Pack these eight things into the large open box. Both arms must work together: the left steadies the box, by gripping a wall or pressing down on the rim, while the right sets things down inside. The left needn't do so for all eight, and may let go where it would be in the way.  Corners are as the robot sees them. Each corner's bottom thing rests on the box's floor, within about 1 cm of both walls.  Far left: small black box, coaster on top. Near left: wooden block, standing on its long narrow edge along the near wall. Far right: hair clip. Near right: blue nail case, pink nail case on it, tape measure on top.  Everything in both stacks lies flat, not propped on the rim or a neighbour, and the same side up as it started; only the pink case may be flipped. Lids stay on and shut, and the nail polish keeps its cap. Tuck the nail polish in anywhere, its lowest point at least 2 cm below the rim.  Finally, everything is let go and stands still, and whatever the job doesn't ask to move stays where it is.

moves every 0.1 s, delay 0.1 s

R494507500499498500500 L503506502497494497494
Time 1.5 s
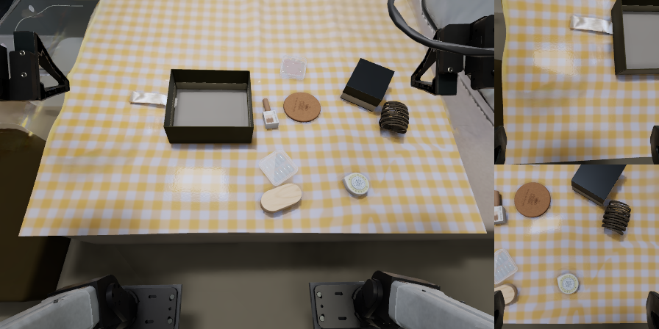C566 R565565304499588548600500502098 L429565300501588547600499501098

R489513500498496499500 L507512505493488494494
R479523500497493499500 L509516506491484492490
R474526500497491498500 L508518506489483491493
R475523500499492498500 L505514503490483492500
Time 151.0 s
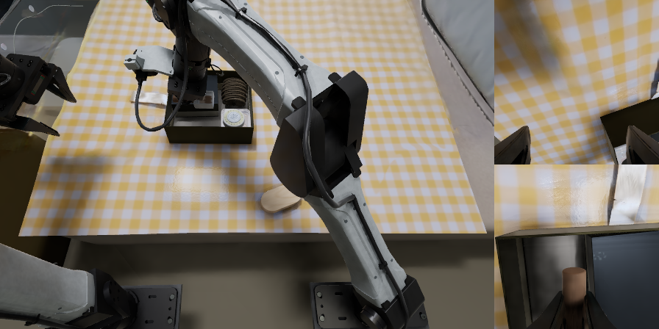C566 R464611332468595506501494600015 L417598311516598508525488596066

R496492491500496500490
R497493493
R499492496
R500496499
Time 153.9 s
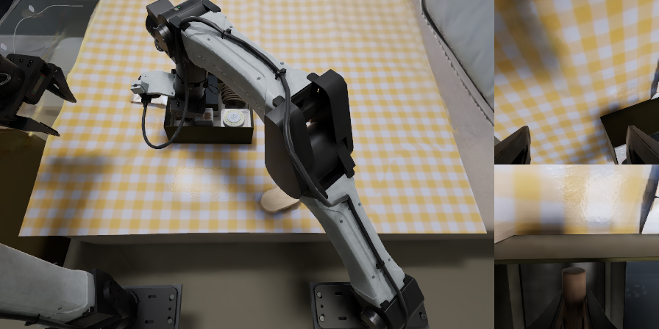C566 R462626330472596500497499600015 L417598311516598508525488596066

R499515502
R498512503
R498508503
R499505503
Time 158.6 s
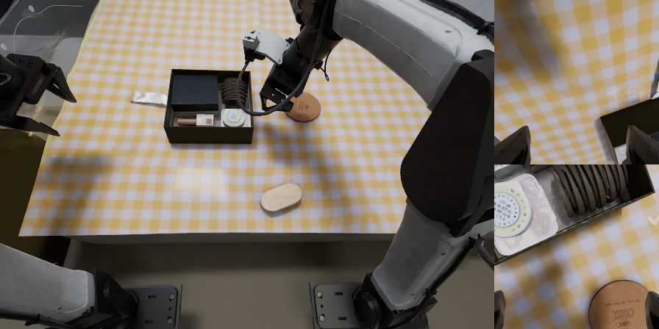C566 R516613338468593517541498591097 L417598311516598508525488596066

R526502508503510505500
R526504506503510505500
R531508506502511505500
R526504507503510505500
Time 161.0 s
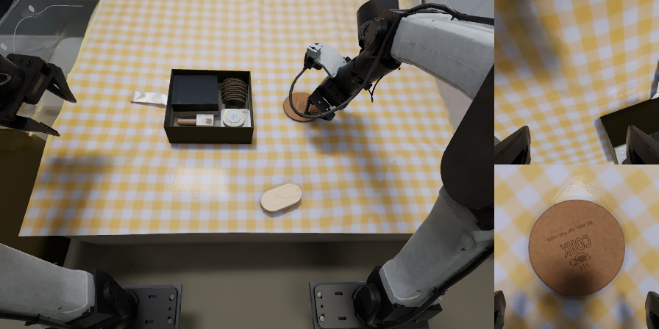C566 R541624342467591525562501578097 L417598311516598508525488596066

hold
hold
R499510500
R498519501
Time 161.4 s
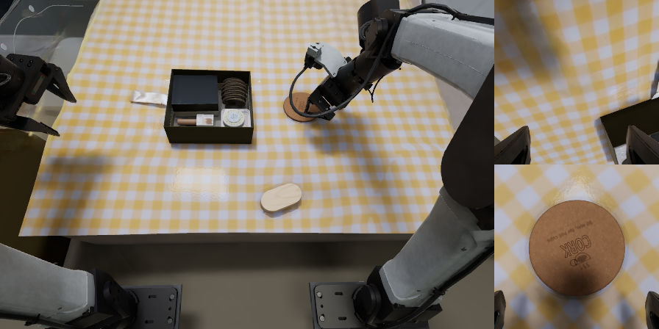C566 R541624342467591525563501578097 L417598311516598508525488596066

R497525502500500501500
R497526504
R496525505
R496521505
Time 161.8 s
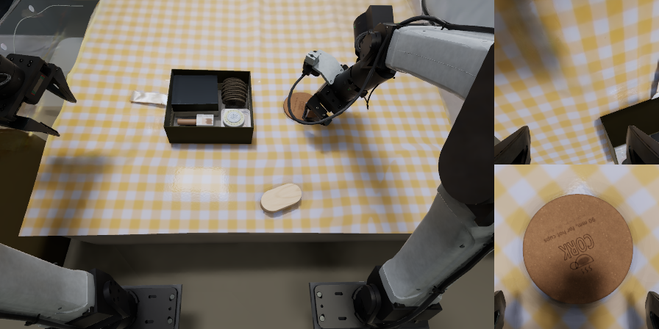C566 R540630342466591525563502577097 L417598311516598508525488596066

R497516504
R496514503
R496514502
R496516501
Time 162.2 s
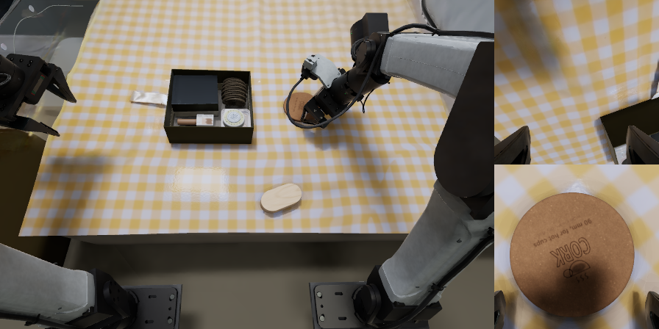C566 R540633344466590527564501577097 L417598311516598508525488596066

R496517500
R495516499
R496513499
R496510499
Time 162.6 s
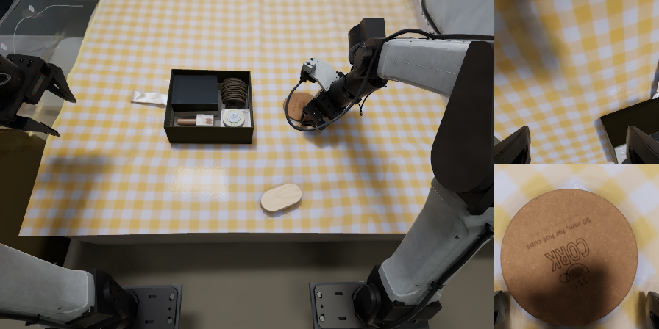C566 R540636344466590527564501577097 L417598311516598508525488596066

R497508499
R496508498
R496508498
R497508498
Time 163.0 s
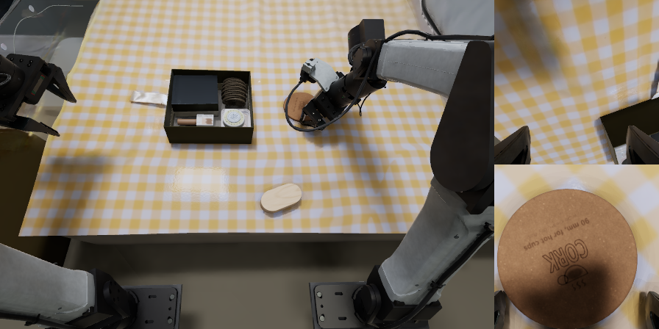C566 R540636344466590527564501577097 L417598311516598508525488596066

R497505498
R498504498
R498504498
R498504498
R499504498
R499504498
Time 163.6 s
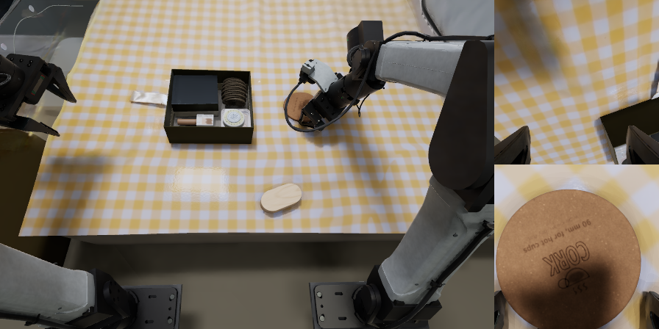C566 R540637344465590527564502577097 L417598311516598508525488596066

R500504498
R501504498
R498504499
R495504500498500500500
R492504502
R491504504
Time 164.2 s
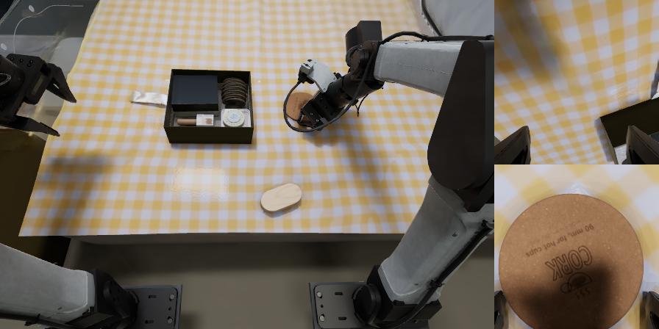C566 R538637344464590527564502577097 L417598311516598508525488596066

R492503505
R494503505
R496503505
R497503506499501497500
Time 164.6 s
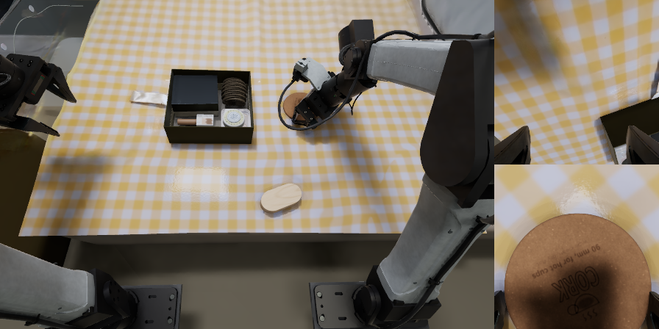C566 R535637346463589526563504578097 L417598311516598508525488596066

R498503506499501497500
R498503505499501497500
R500503504499501497500
R502503503499501497500
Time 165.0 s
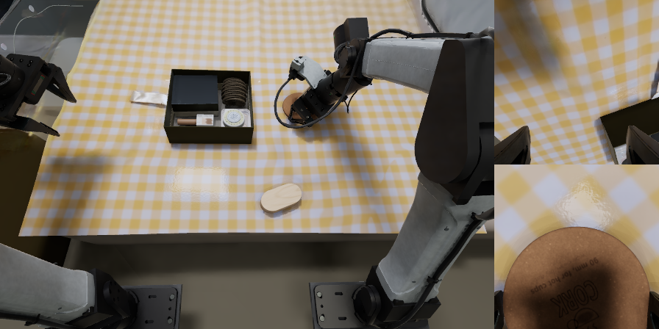C566 R533637347463589526563504577097 L417598311516598508525488596066

R503503502499501497488
R503503502499500497488
R504502502499500496493
R505502501499500497493
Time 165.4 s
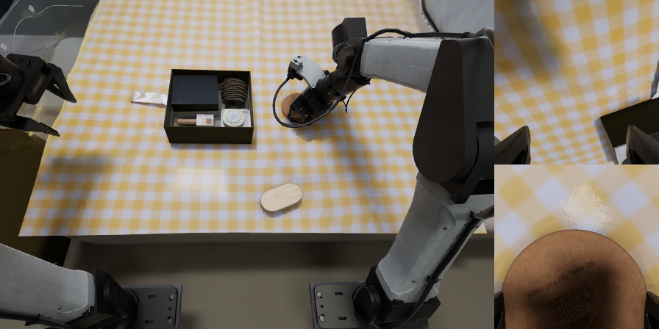C566 R533637347462589526563504577092 L417598311516598508525488596066

R505502501499500497493
R505502501499501497504
R505502502499501497500
R505502501500501497490
R505502501500500497490
R505502501499500497504
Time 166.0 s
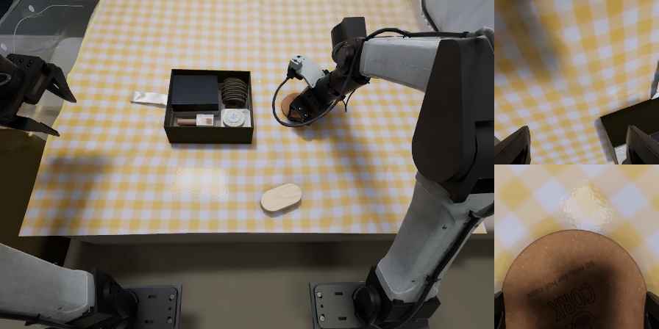C566 R532637347462589526563504577092 L417598311516598508525488596066

R505502500499500497500
R505502500499501497500
R505502501499501497500
R505490501499501497500
R505478501500500497500
R496460501500501497500
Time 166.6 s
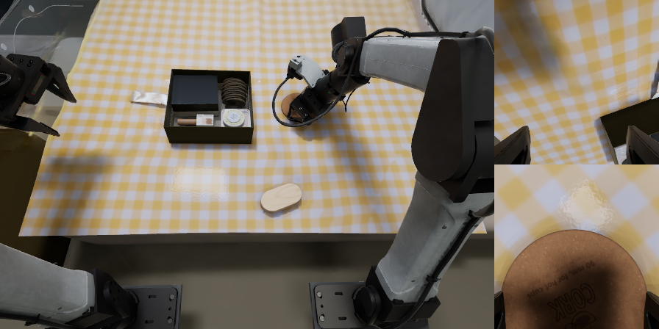C566 R532637347464590525563504577092 L417598311516598508525488596066

R488443502
R471431504502503500500
R460425504503505501500
R454423501503506501500
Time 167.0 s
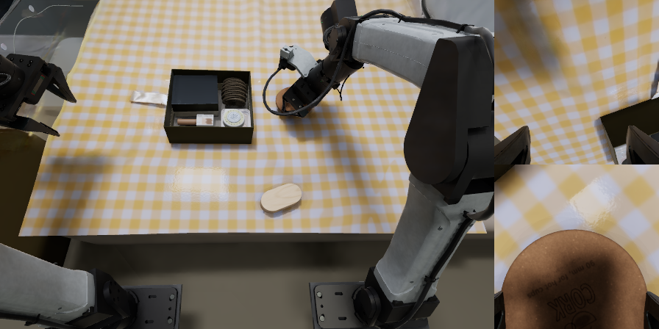C566 R524628348465591522563505578092 L417598311516598508525488596066

R471436500503506501500
R474436500503508502500
R471438498502509502500
R461432501503509502500
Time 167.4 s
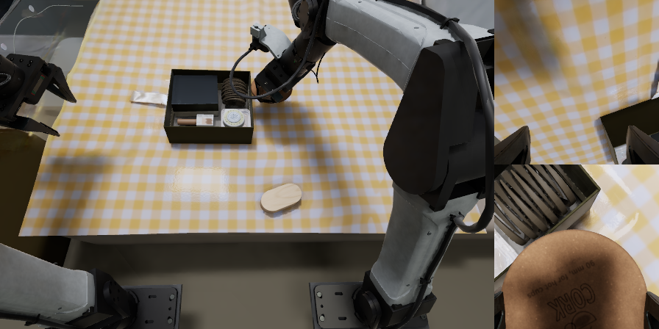C566 R511615348466591522565506576092 L417598311516598508525488596066

R453446500503508502500
R456468497499508501500
R465488496496509500500
R471499499496509500500
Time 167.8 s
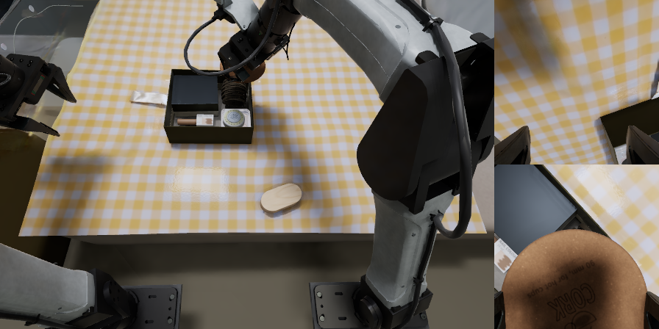C566 R492604348464590525566506575092 L417598311516598508525488596066

R470499501499509501500
R470497503502508501500
R479490506504507502500
R481489509505507503500
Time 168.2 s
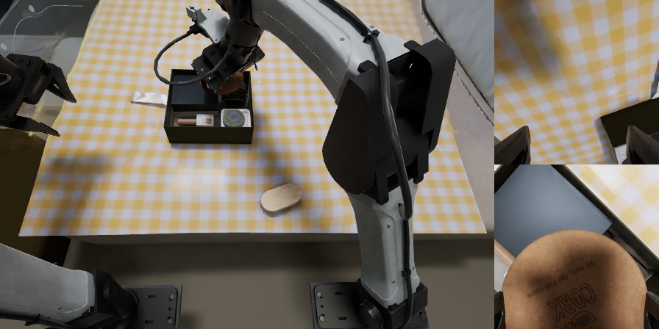C566 R481611345467592520569509572092 L417598311516598508525488596066

R484487512506507503500
R482486515507506504500
R482486514507505504500
R484484513507504504500
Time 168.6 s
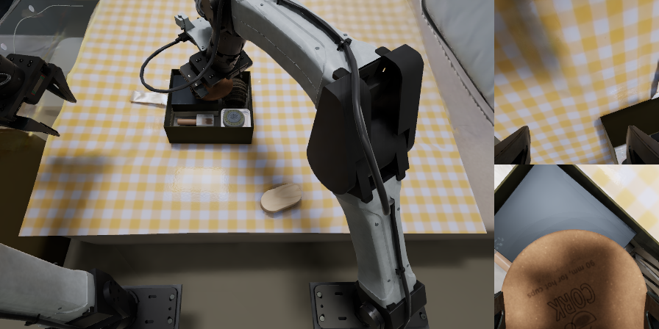C566 R476614345468593520572509569092 L417598311516598508525488596066

R488482513507504504500
R490481514507504504500
R491481514507503504500
R491481514507503504500
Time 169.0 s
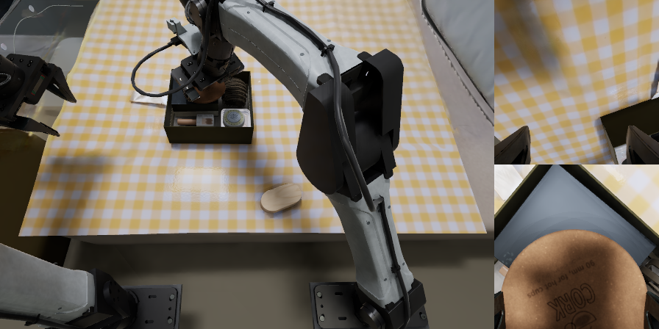C566 R473616345468593521573510568092 L417598311516598508525488596066

R490482512507503504500
R491481512507503504500
R493480512507503504500
R496478513507502504500
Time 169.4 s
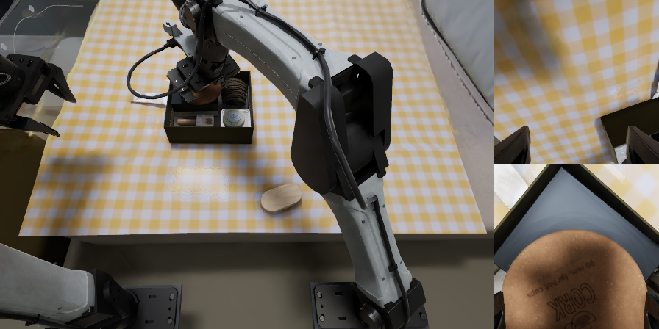C566 R471617344469593521573510567092 L417598311516598508525488596066

R498477514507502504500
R498477514507502504500
R499478513507502503500
R500481511506502503500
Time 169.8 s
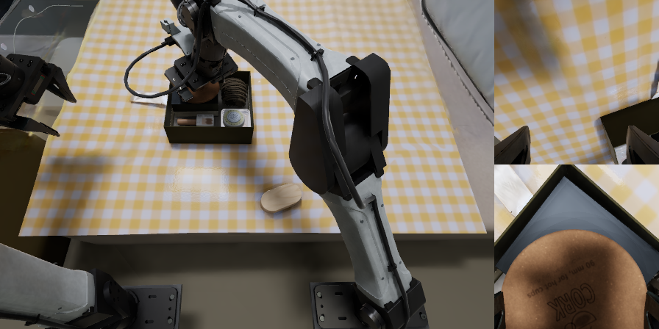C566 R470615346467592523573509567092 L417598311516598508525488596066

R501487508504502502500
R501490505503501502500
R501490503
R500491502
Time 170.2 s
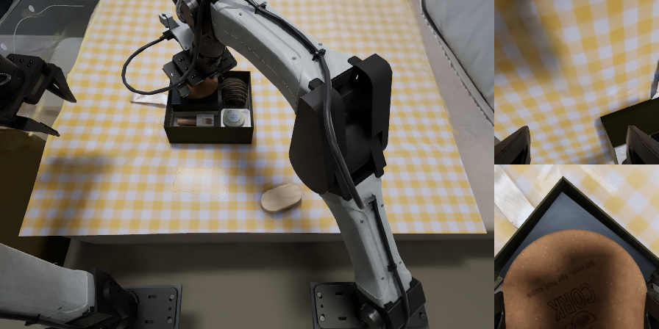C566 R469614347467591526574508567092 L417598311516598508525488596066

R501492501
R501492500
R501493500
R501493500
R501493500
R502493500
R502494500
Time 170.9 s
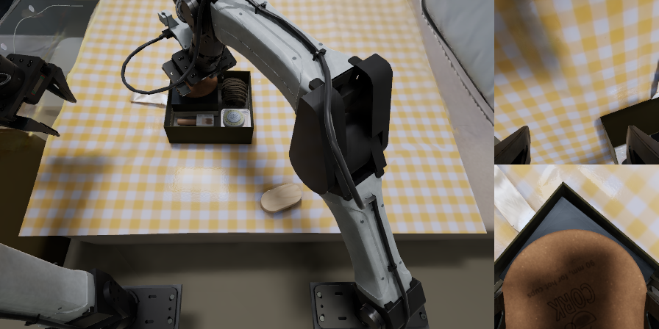C566 R469613348466590526574508567092 L417598311516598508525488596066

R501497500
R501501500
R501504500
R501504500
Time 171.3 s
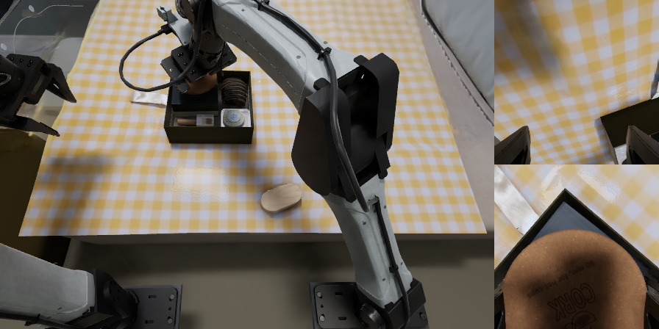C566 R469611348465590528574508567092 L417598311516598508525488596066

R501504499
R501504499
R501504499
R501504499
R500511500
R499517501499500498500
R498520501
R497519502
R498518501
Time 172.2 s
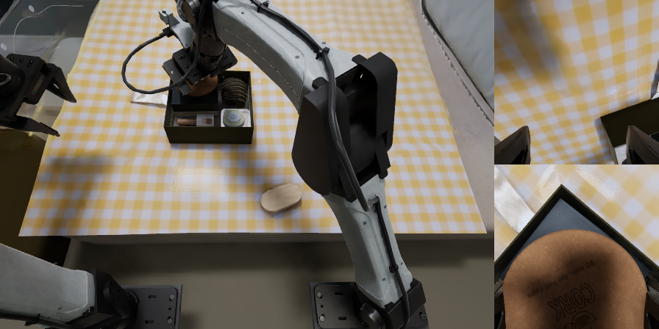C566 R470614348466590527574508567092 L417598311516598508525488596066

R497517501
R495515502
R494517501
R494521500
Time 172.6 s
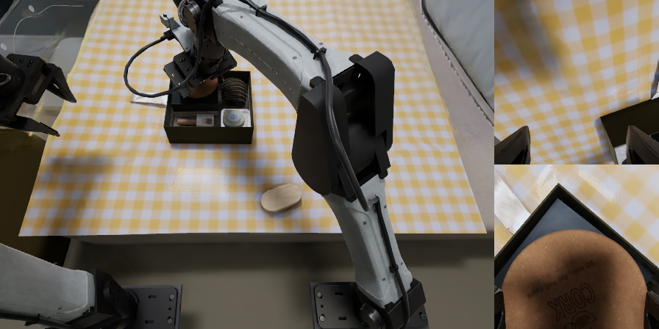C566 R469615349465589528574508567092 L417598311516598508525488596066

R493524499
R494523498497500498500
R495523498497501498500
R496523498497501498500
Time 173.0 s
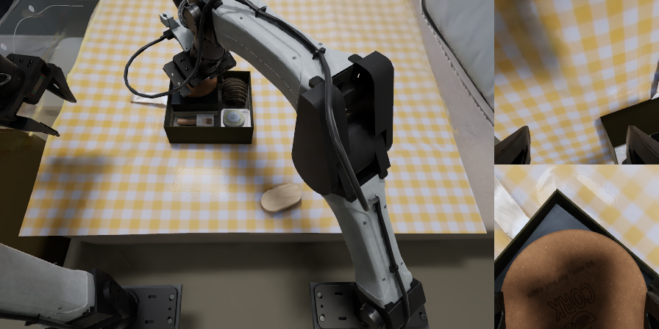C566 R469615349465589529574507567092 L417598311516598508525488596066

R496523498497501498500
R497523497496500498500
R497522497496500498500
R497522497496500498500
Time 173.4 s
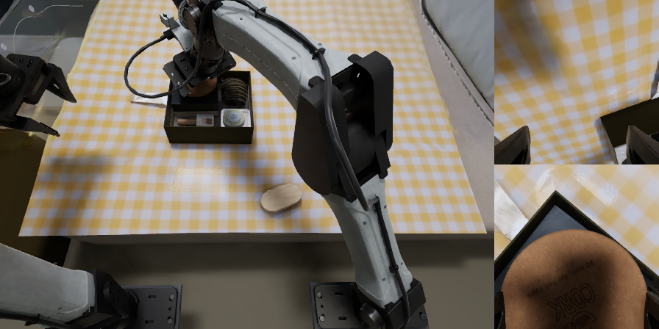C566 R469616350465589529574507566092 L417598311516598508525488596066

R497519497497500498500
R497511497
R497502497
R497499498
